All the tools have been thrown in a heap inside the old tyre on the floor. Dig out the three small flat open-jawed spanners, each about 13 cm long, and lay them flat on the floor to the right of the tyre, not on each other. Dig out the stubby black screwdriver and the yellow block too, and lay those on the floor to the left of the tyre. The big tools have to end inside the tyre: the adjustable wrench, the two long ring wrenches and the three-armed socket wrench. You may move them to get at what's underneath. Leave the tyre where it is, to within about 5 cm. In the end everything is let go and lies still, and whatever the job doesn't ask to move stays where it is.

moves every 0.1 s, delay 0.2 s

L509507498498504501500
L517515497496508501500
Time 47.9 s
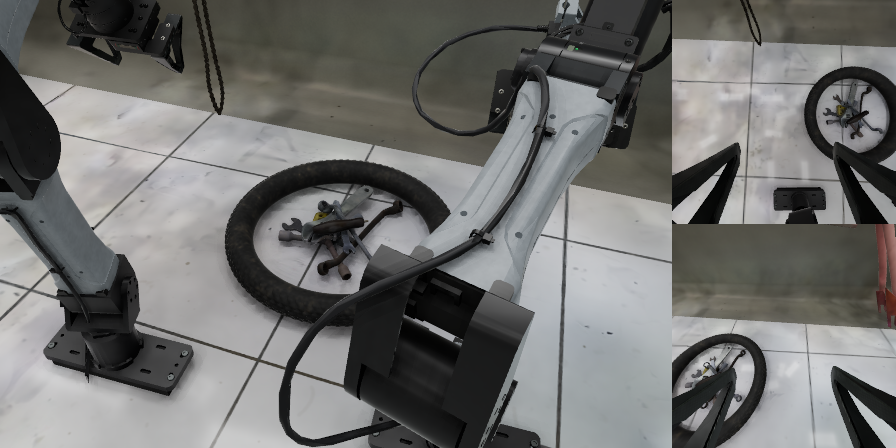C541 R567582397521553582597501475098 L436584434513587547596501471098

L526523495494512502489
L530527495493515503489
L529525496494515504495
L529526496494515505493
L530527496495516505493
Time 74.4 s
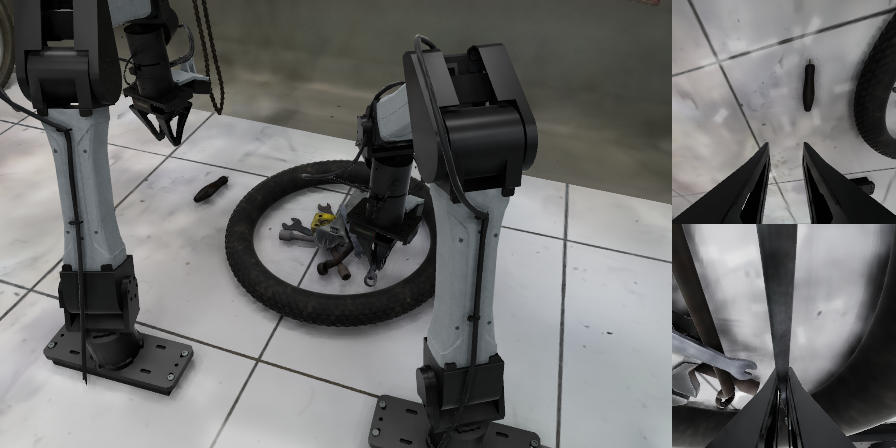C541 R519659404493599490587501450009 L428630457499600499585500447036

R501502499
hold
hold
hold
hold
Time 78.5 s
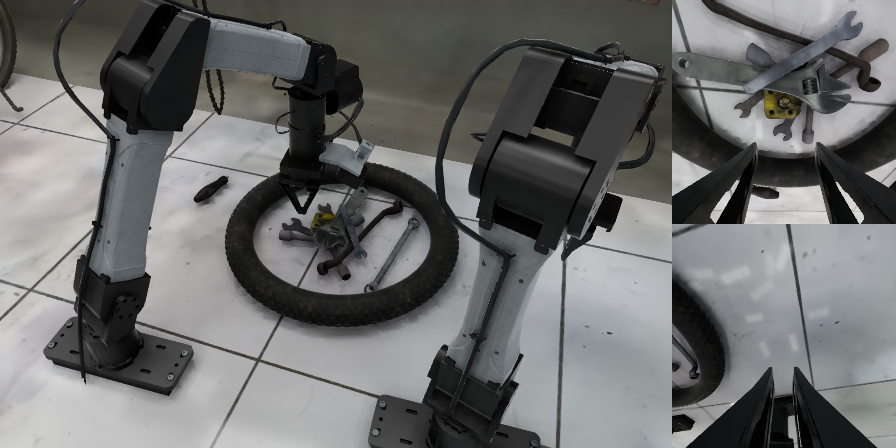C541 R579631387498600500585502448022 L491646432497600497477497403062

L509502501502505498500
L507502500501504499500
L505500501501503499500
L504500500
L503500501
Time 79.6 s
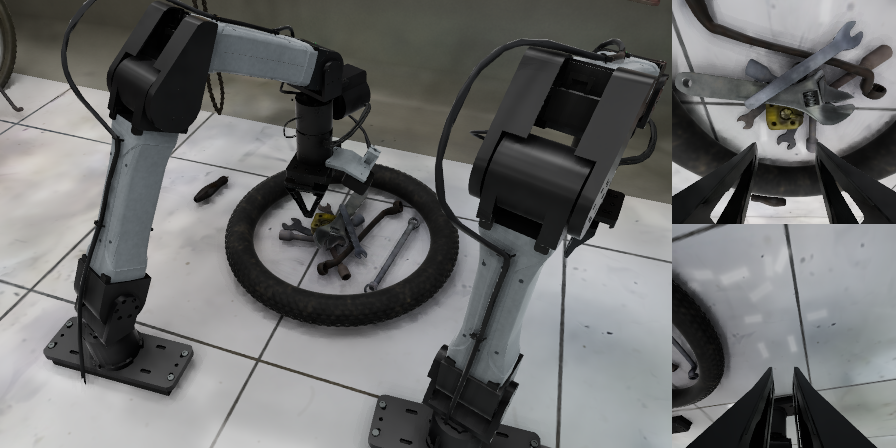C541 R579631387499600500586501448022 L494647432498600499472498404062

L501498501
L501498501
L501498501
L501498501
hold
hold
hold
L501498501
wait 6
L502507501
L504514501
L502520500
L498524496498500502500
L494521493497499503500
L492522491496499504500
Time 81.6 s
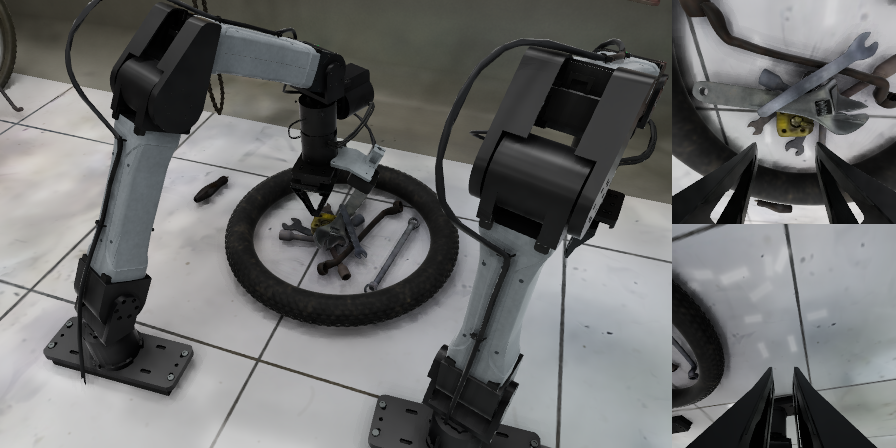C541 R579631387499600500586501448022 L497649435502600503472503404062

L492521492496499504500
L492522492496499504500
L492519491496499504500
L492519491496499503500
L492519492497499503500
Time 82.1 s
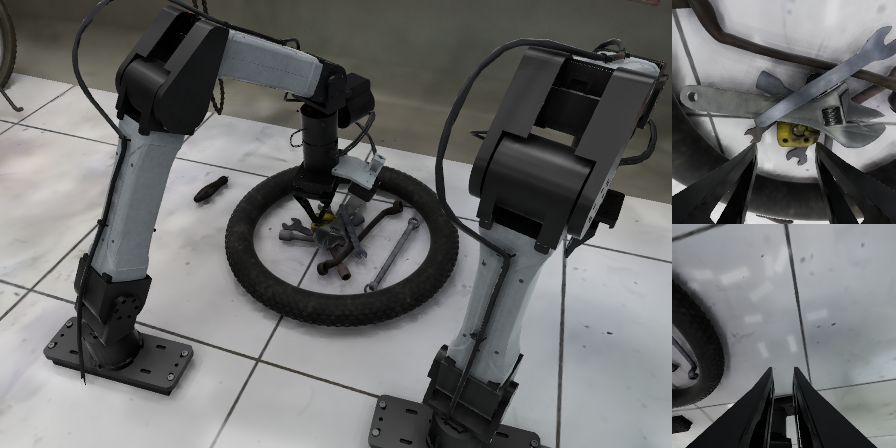C541 R579631387499600500586501448022 L497653435501600502472503404062

L492521491496499503500
L491520491496499504500
L491517491496499504500
L491516491496499504500
L491515491496499504500
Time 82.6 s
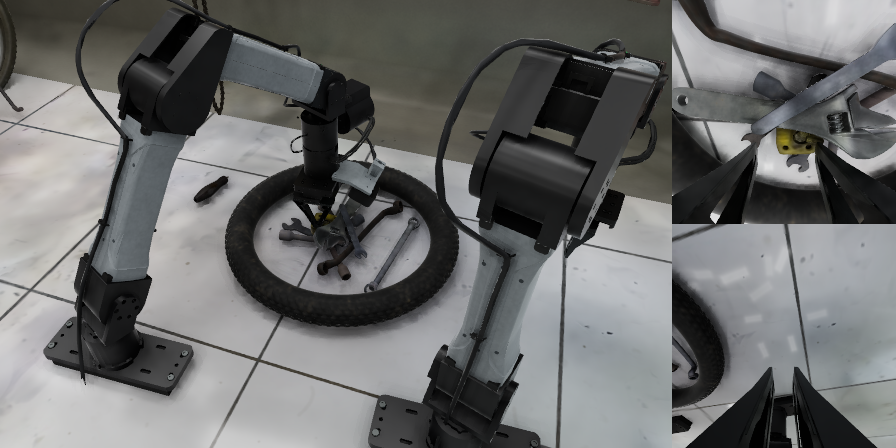C541 R579631387499600500586501448022 L497655435502600503472503404062

L491515491496499504500
L491515491496499504500
L491515491496499504500
L491515491496499504500
L491515491496499504500
L490508492495500499500
L488500492494500495500
L488502491492500491500
L488505491491500489500
L490508492493501490500
L492510492494502492500
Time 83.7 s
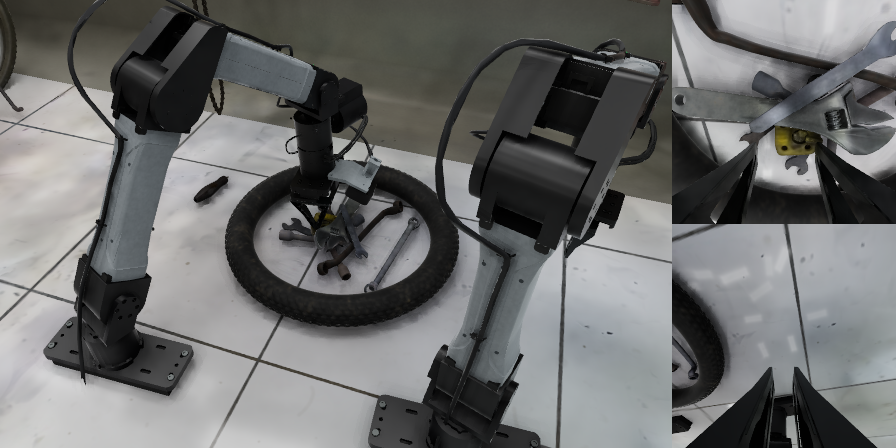C541 R579631387499600500586501448022 L497655435511599499473502404062

L494510491495502494500
L497510490495502497500
L500511490495501499500
L502512490496501500500
L501512491496501500500
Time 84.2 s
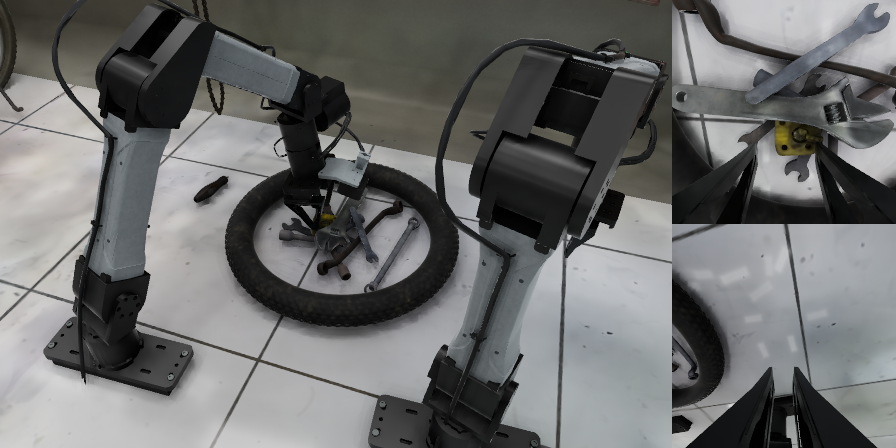C541 R579631387499600500586501448022 L496656435518598497473503404062

L500512492496500500500
L499512492496500500500
L499512492496500500500
L499512492496500500500
L499512492496500500500
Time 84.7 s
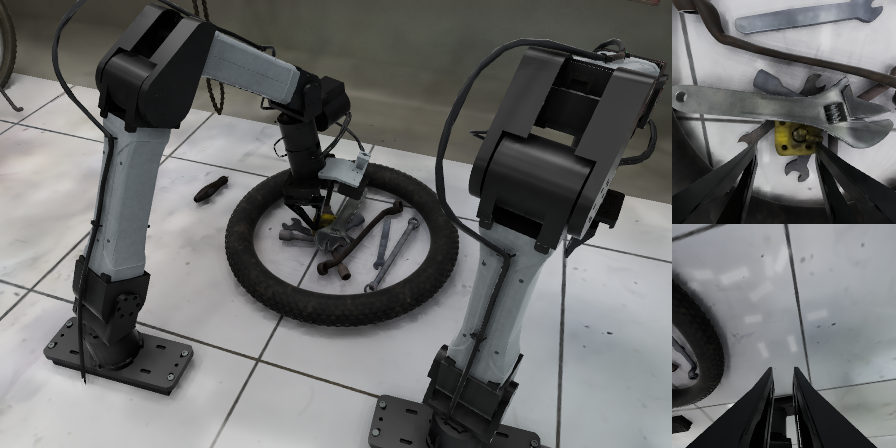C541 R579631387499600500586501448022 L496656435518598497473503404062

L499512492496500500500
L499512492496500500500
L496507492496500501500
L493501492496500502500
L491496492497500502500
L489491494498500503500
L491491496
L495491500
L498490502
L499490501
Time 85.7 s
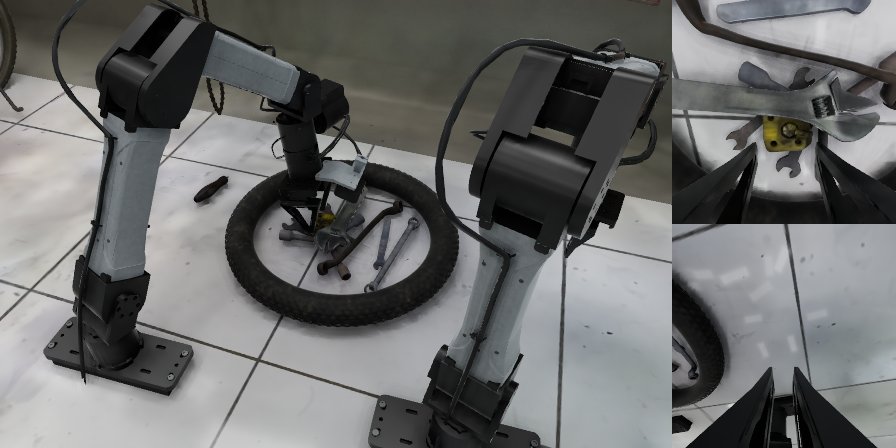C541 R579631387499600500586501448022 L494656433515599494473498404062

L499490501
L500490502
L501491502
L501493502
L501496501
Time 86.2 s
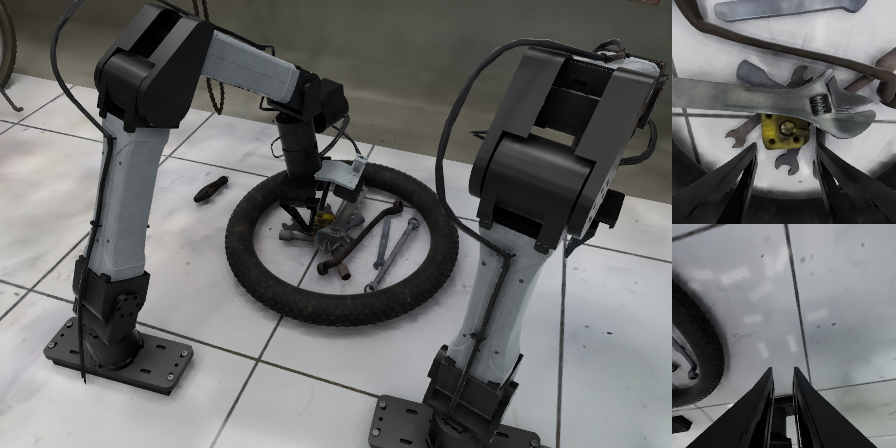C541 R579631387499600500586501448022 L494654433515599494472499404062

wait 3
L501502501
L501505500
L501508500
L501511499
L501513498
L500516497
L500518495497500502500
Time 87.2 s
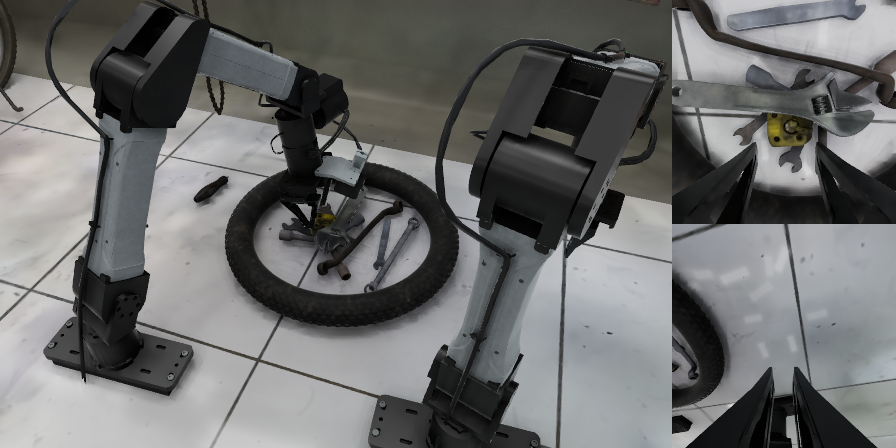C541 R579631387499600500586501448022 L494654434517599497472502404062

L499520494497500502500
L498520494496499502500
L497520493496499503500
L495521491495499504500
L495521491495499504500
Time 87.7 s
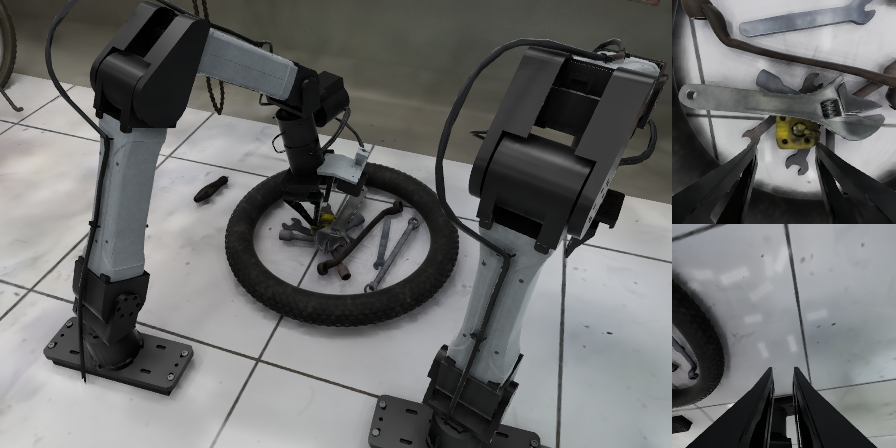C541 R579631387499600500586501448022 L496653435518598499472504404062

L495521491495500504500
L495521491495500504500
L496518492495500503500
L497512494497500502500
L498510495
L498510495
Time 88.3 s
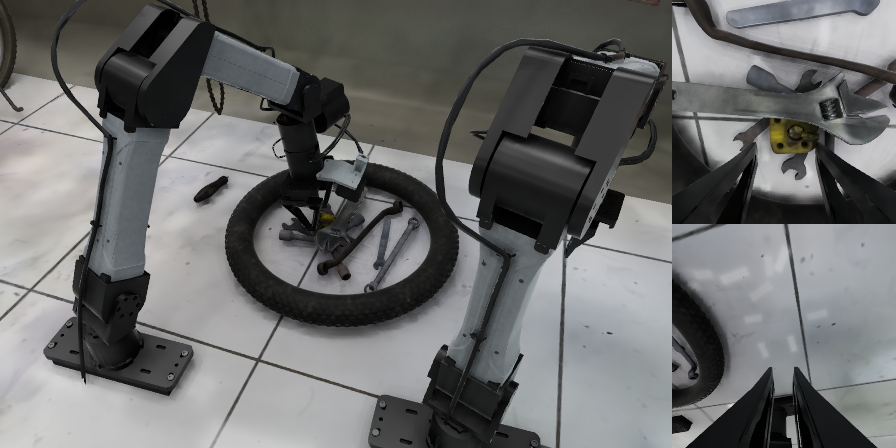C541 R579631387499600500586501448022 L495656434517599497472502404062

L495505498
L493501500
L489499502
L487496505
L486499507
L486501509
L490505506
L493508502
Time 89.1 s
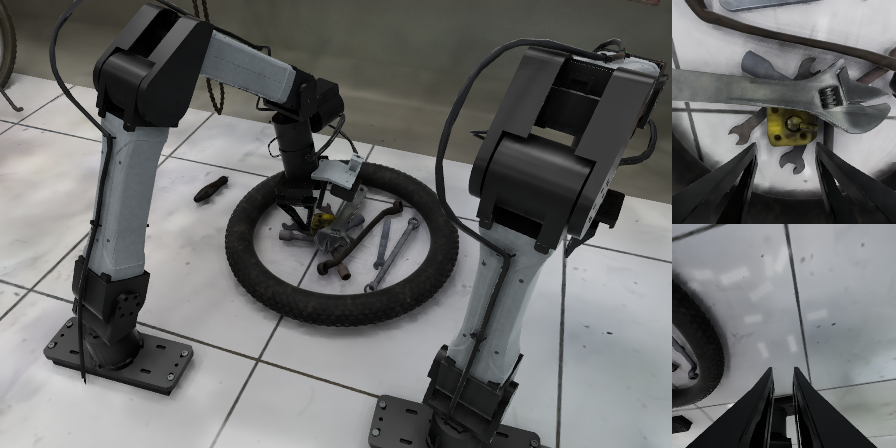C541 R579631387499600500586501448022 L491656435515599495472500404062

L500506500
L504504498
L507501497
L508499497
L509499497
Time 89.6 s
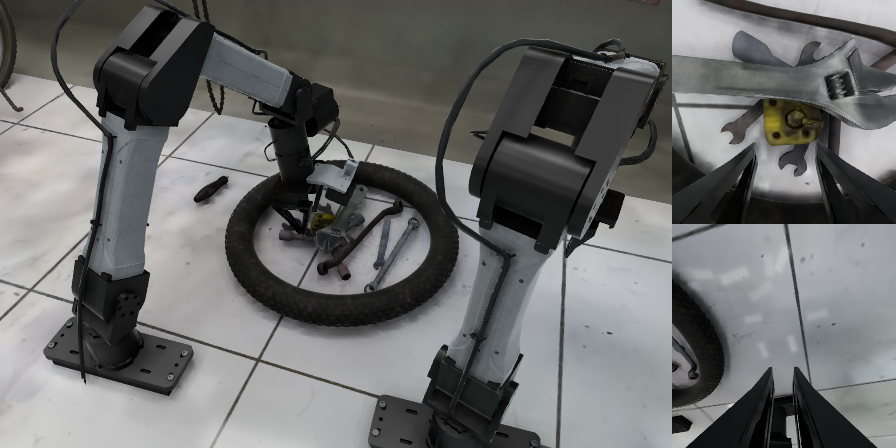C541 R579631387499600500586501448022 L490659435515599495472499404062

L510498498
L510498500
L511497501
L510496502
L508495503
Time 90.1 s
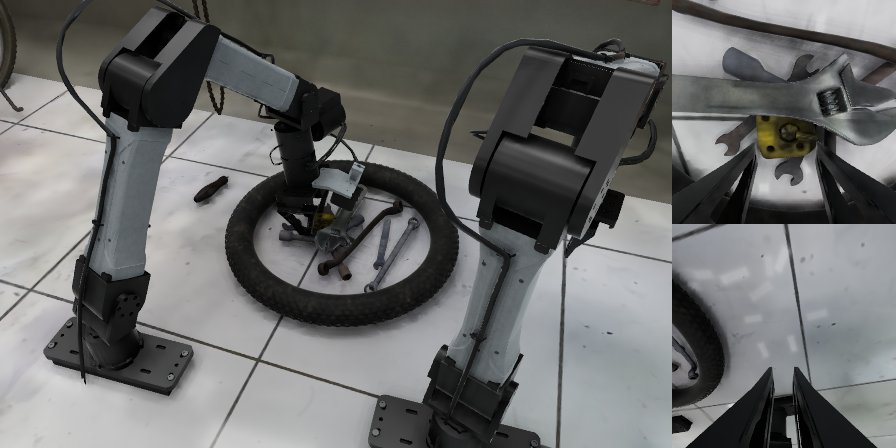C541 R579631387499600500586501448022 L493660433514599494471498404062

L507494505
L507493505
L507493505
L507493505
L505494505
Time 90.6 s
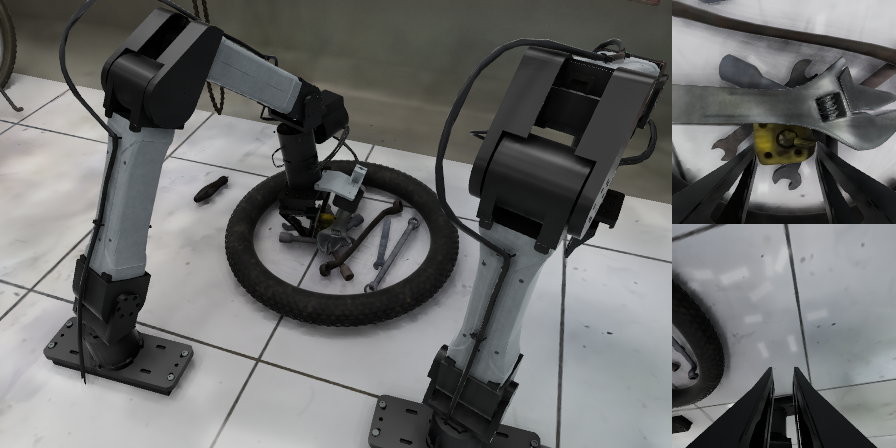C541 R579631387499600500586501448022 L493660432514599494471498404062

L503496503
L501498501
L501498501
L501498501
L501498501
hold
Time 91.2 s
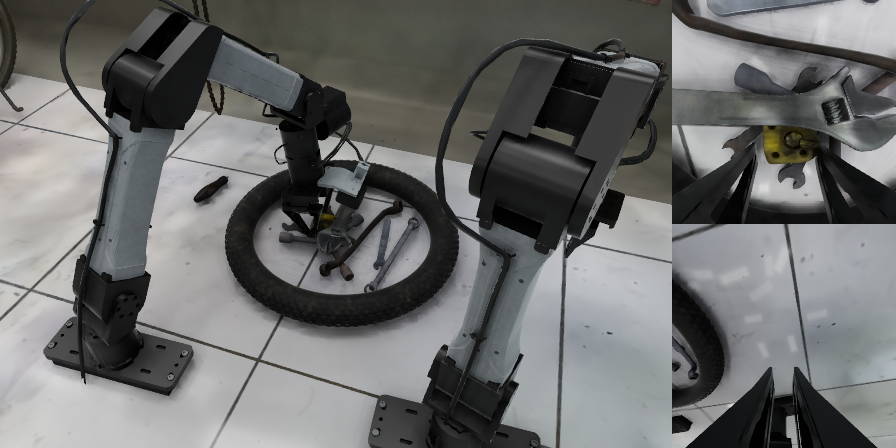C541 R579631387499600500586501448022 L495659433515599495472499404062

hold
L500499500500499500495
L500500500500499500495
L500500501500500500490
L500500501500500500490
L500500501500500500490
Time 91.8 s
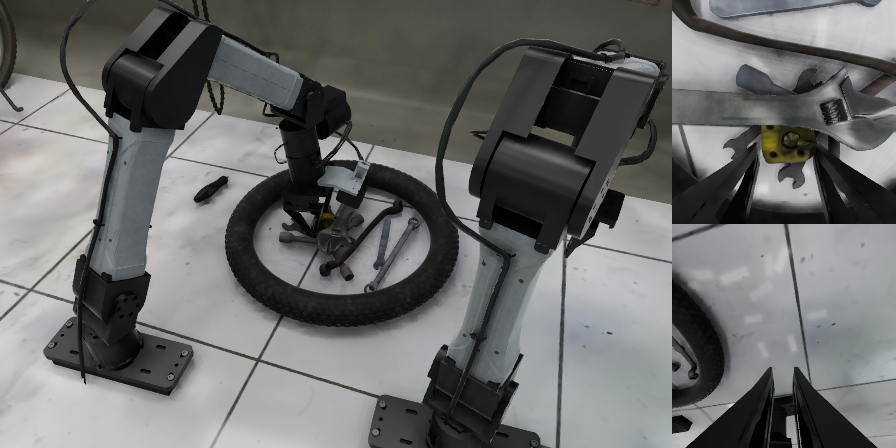C541 R579631387499600500586501448022 L495659433515599494472499404054

L500500500500500500490
L500500500500500500495
L500500500500500500495
L493494503500500500495
L485488505500500500505
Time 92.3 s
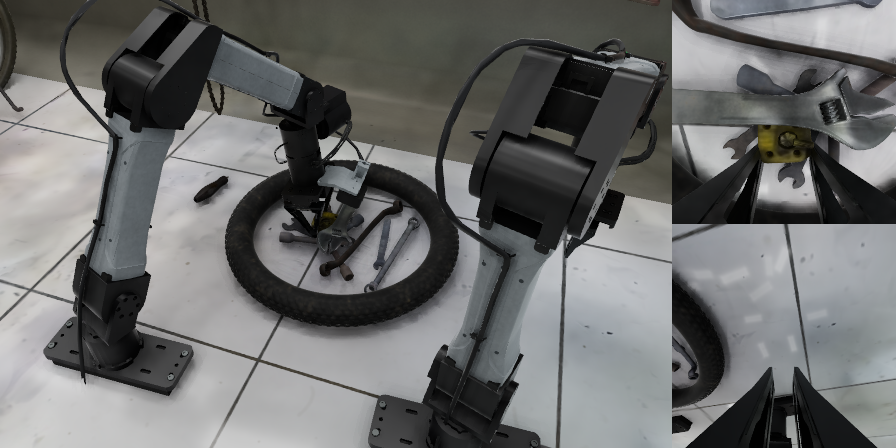C541 R579631387499600500586501448022 L495659433515599494472499404050

L487472505
L490457506
L498443506505502497500
L502436507506503495500
L502451507506502495500
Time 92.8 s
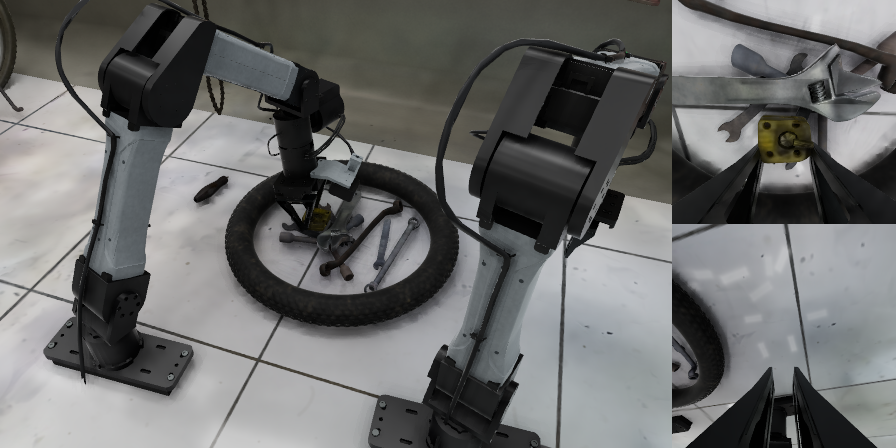C541 R579631387499600500586501448022 L491652433511599490474493404050

L501471505506502496500
L498486501503502498500
L496490499
L496490500502502499500
L497490501503502498500
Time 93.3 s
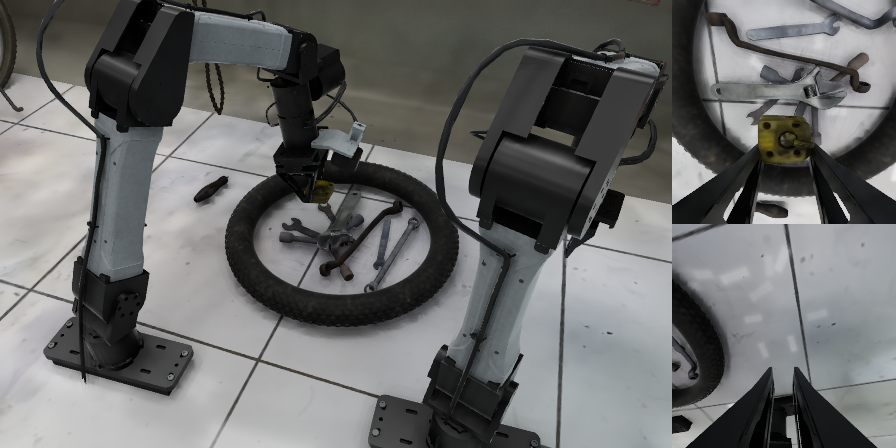C541 R579631387499600500586501448022 L492642434514599493473497404050

L497490501503501498500
L497492500
L497498498
L498503498
L497505497
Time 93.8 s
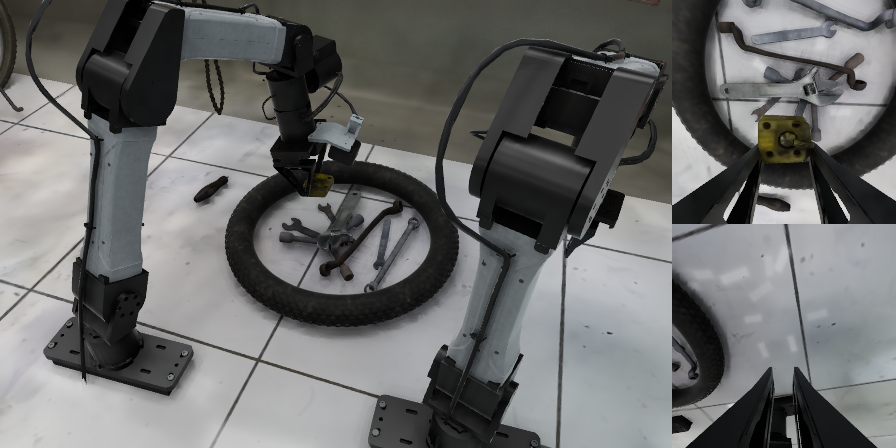C541 R579631387499600500586501448022 L492638435517599496472501404050

L498505498
L498504498
L499503499
L499502499
hold
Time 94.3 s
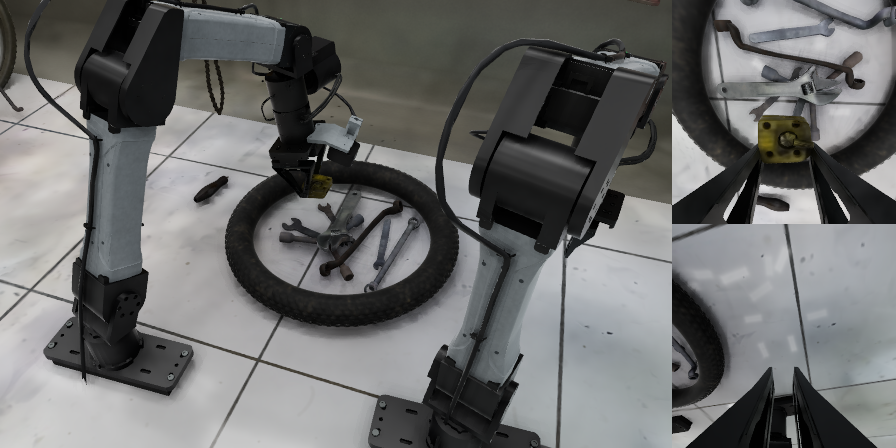C541 R579631387499600500586501448022 L491639434516599495472500404050

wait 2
L486501499500495500500
L472501498500489500500
L462498499500485500500
L460493500502483499500
L461493500502482499500
